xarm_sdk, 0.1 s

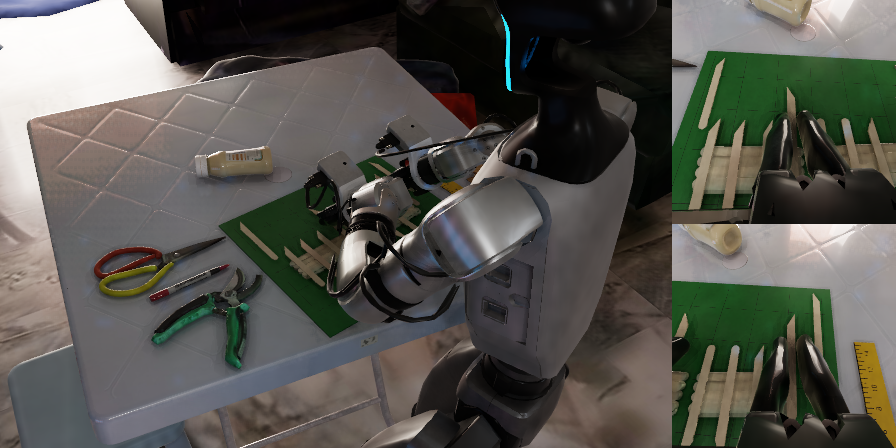R 308 -172 26, 72 -12 -68, -19 -98 -2, 8. L 331 -38 24, 72 -13 -68, -19 -98 -1, 8. Camera -216 632 746, 48 -60 -65, -78 -62 0
right.set_servo_cartesian([308.4, -171.8, 26.2, -178.1, -47.1, -12.1])
right.set_gripper_position(92)
left.set_servo_cartesian([330.8, -38.2, 23.5, -178.8, -46.9, -12.0])
left.set_gripper_position(94)

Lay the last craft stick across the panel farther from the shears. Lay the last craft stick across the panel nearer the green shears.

right.set_servo_cartesian([271.9, -159.3, 23.4, -178.4, -47.2, -10.6])
right.set_gripper_position(0)
left.set_servo_cartesian([290.1, -32.4, 22.5, -178.9, -47.5, -12.5])
left.set_gripper_position(0)
